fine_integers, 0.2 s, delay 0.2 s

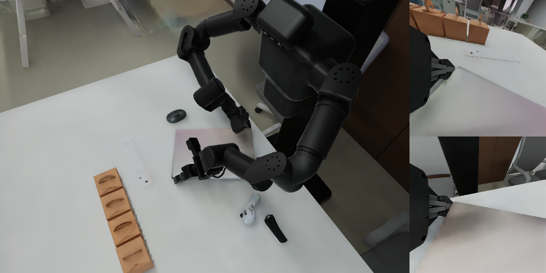R 64 -80 28, -52 26 -81, 79 -22 -57, 0. L 485 27 26, 61 -31 -72, -78 -7 -63, 0. Camera 634 575 1100, -27 -53 -81, -89 45 0
6358,-8006,2757,-20680,-15167,3759,0,48533,2749,2562,-18751,19559,-10211,0

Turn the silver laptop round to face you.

6662,-5585,2829,-20769,-14655,3091,0,48342,738,2584,-18249,20583,-10455,0
